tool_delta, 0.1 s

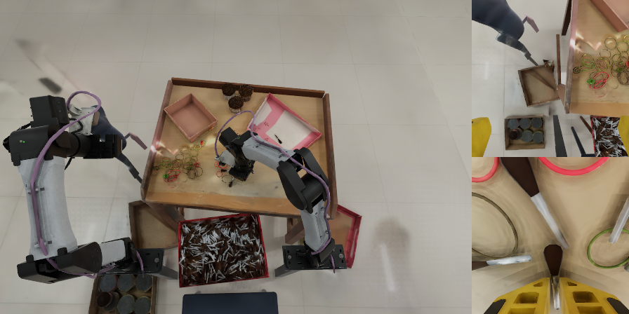R 43 958 413, 1 100 0, 47 0 88, 7. L -374 664 371, 2 88 47, 100 -2 1, 94. Camera 970, 2 89 46, 100 -2 0

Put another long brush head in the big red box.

R496497448496514500493 L500500500
